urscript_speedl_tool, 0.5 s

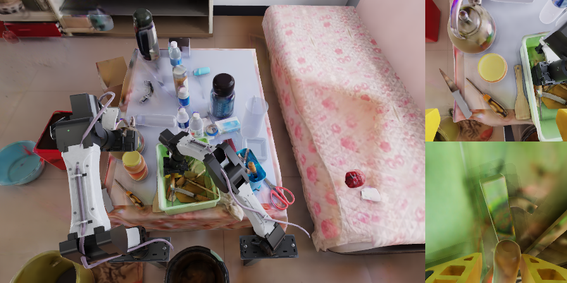R -158 961 435, -29 94 -19, 94 32 14, 29. L -292 636 402, -2 88 47, 100 2 2, 94. Camera 998, 2 84 54, 100 -2 0

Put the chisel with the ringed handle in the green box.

speedl(in_tool([-0.018, -0.052, -0.158, 0.00, 0.50, 0.01]), a=5) # right
rq_move(177) # right
speedl(in_tool([0.000, 0.000, 0.000, 0.00, 0.00, 0.00]), a=5) # left
rq_move(0) # left
